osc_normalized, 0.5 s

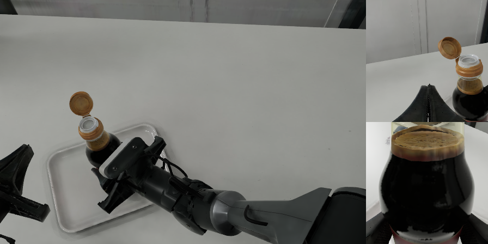R 271 133 119, 49 77 -41, 85 -53 1, 62. L 213 234 248, 95 -26 -16, -27 -96 -6, 0. Camera 2 -26 722, 52 3 -85, 7 -100 0

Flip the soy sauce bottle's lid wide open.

[-0.004, -0.027, -0.105, -0.040, 0.021, 0.001, 0.58, -0.002, 0.005, -0.003, 0.000, 0.000, 0.000, 1.00]
